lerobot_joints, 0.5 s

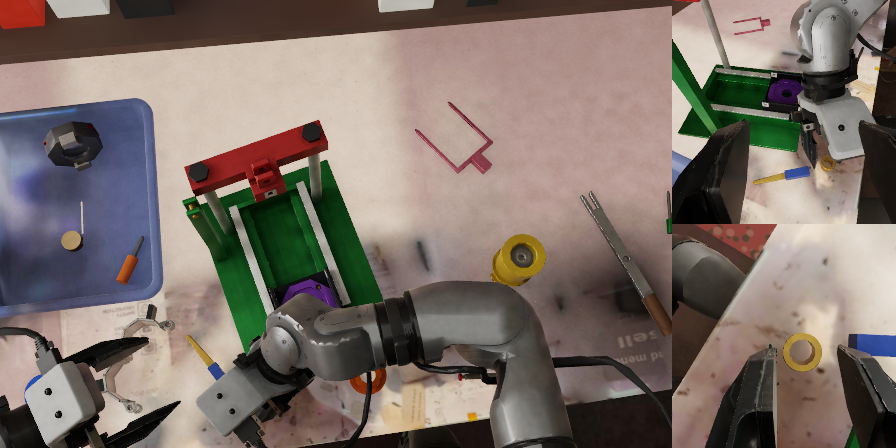R joints -89 -13 76 -4 39 46 46, 155 115 21, -31 40 -86, 80 60 -2, 33. L joints 43 73 76 -29 -68 34 -70, 177 184 197, 38 -82 -42, -91 -42 0, 60. Camera 107 22 899, 27 -3 -96, -9 -100 0
{"right_j1.pos": -89.3, "right_j2.pos": -13.5, "right_j3.pos": 76.2, "right_j4.pos": -4.4, "right_j5.pos": 38.8, "right_j6.pos": 46.1, "right_j7.pos": 45.9, "right_grip.pos": 41, "left_j1.pos": 43.4, "left_j2.pos": 73.0, "left_j3.pos": 76.3, "left_j4.pos": -29.3, "left_j5.pos": -68.4, "left_j6.pos": 33.6, "left_j7.pos": -70.0, "left_grip.pos": 75}

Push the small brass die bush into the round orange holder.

{"right_j1.pos": -94.4, "right_j2.pos": -19.2, "right_j3.pos": 71.5, "right_j4.pos": -7.9, "right_j5.pos": 42.4, "right_j6.pos": 48.2, "right_j7.pos": 51.1, "right_grip.pos": 43, "left_j1.pos": 43.4, "left_j2.pos": 73.0, "left_j3.pos": 76.3, "left_j4.pos": -29.2, "left_j5.pos": -68.4, "left_j6.pos": 33.6, "left_j7.pos": -70.0, "left_grip.pos": 75}
